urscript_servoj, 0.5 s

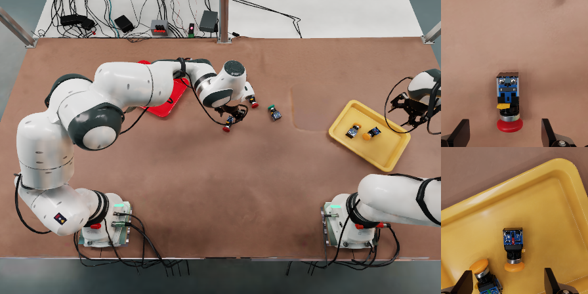R joints -19 -10 -13 -149 0 140 32, 371 -742 170, 0 0 -100, -88 -48 0, 72. L joints -40 37 -16 -95 15 130 -39, 411 -15 94, 0 0 -100, -39 -92 -1, 73. Camera -76 14 1034, 34 1 -94, 1 -100 -1
servoj([-0.3256, -0.1721, -0.2183, -2.6030, -0.0086, 2.4379, 0.5545]) # right
rq_move(45) # right
servoj([-0.6953, 0.6492, -0.2805, -1.6494, 0.2664, 2.2622, -0.6862]) # left
rq_move(44) # left

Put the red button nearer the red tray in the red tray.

rq_move(43) # right
servoj([-0.7095, 0.8334, -0.2482, -1.5266, 0.2904, 2.3167, -0.6952]) # left
